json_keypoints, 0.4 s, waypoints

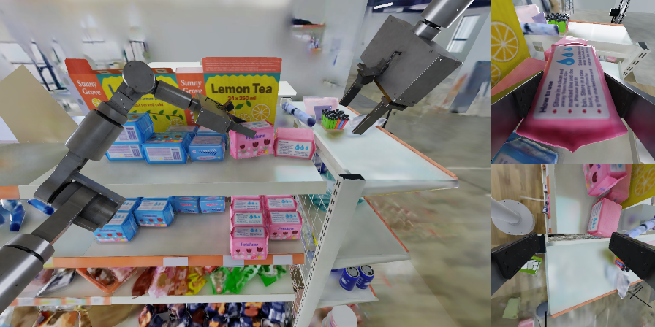R 512 -254 572, 32 26 -91, 94 1 34, 93. L 649 -6 477, 24 -83 -50, -96 -27 0, 69. Base. Head 0 33. Camera 55 0 733, 84 0 -55, 0 -100 0
{"right": {"points": [473.2, -285.5, 680.6, 458.7, -254.3, 552.4, 565.4, -253.3, 590.7]}, "left": {"points": [620.8, 93.8, 537.0, 606.6, -18.3, 477.0, 692.0, 6.1, 477.1]}, "base": [0.0, 0.0, 0.000], "head": [0.000, 0.576]}

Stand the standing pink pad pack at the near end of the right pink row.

{"right": {"points": [473.1, -285.6, 680.6, 458.4, -254.2, 552.4, 565.6, -253.4, 590.9]}, "left": {"points": [480.3, 59.9, 542.9, 458.5, -49.7, 482.2, 541.2, -35.1, 484.3]}, "base": [-0.1, -0.1, 0.000]}
